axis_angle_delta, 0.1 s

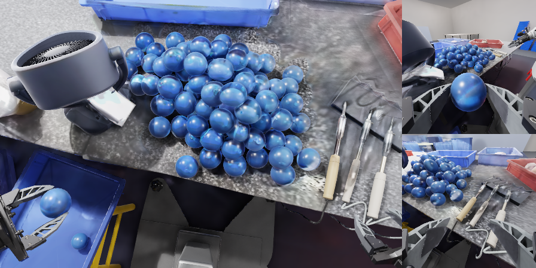R 251 -400 119, 74 34 -58, 39 -92 -4, 79. L 158 336 178, 65 -67 -34, -72 -69 -1, 63. Camera 198 8 771, 28 6 -96, 17 -99 -1

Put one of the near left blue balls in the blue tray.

left position: -0.8 0.8 0.1; rotation: 0.46 0.88 0.15 1.0; gripper: 5.2
